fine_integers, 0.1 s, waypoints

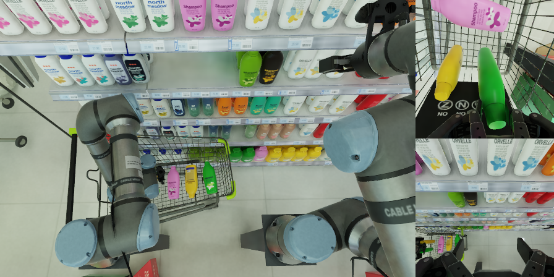R 376 -372 421, 47 -3 -88, -1 -100 3, 88. L 285 323 -488, -19 29 -94, -96 -25 12, 39. Camera -4 -48 948, 37 1 -93, -2 -100 -1
37645,-37214,42115,30181,35,7555,8759,28454,32292,-48800,-23489,18514,5006,3948

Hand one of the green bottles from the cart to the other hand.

37645,-37216,42119,30180,35,7556,8760,28858,31928,-47394,-23513,18497,4994,0
